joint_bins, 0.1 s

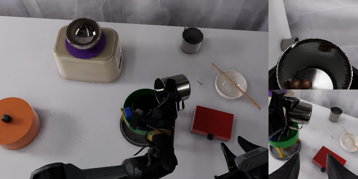R joints 15 36 -53 1 53 -4, 187 -212 335, 79 33 -52, 42 -91 7, 36. L joints -71 110 -78 -88 -61 -20, 356 -64 244, 97 -8 -22, 21 -13 97, 82. Camera 5 6 981, 43 3 -90, 7 -100 0

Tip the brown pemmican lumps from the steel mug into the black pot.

128 128 128 128 128 128 95 128 126 132 128 128 112 181
